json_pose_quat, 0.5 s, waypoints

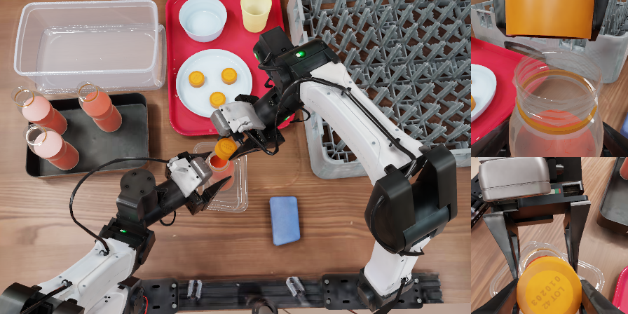R 267 34 192, -35 68 -64, 89 45 -1, 38. L 245 62 123, 55 -79 -27, -82 -57 -1, 59. Camera 24 31 890, 30 -1 -95, -3 -100 0
{"right": {"position": [0.267, 0.034, 0.192], "rotation": [0.361, -0.476, -0.771, -0.218], "gripper": 0.038}, "left": {"position": [0.245, 0.062, 0.123], "rotation": [0.279, 0.705, -0.374, 0.534], "gripper": 0.059}}

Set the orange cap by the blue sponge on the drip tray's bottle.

{"right": {"position": [0.263, 0.037, 0.190], "rotation": [0.363, -0.482, -0.768, -0.215], "gripper": 0.035}, "left": {"position": [0.236, 0.069, 0.095], "rotation": [0.273, 0.738, -0.366, 0.497], "gripper": 0.048}}
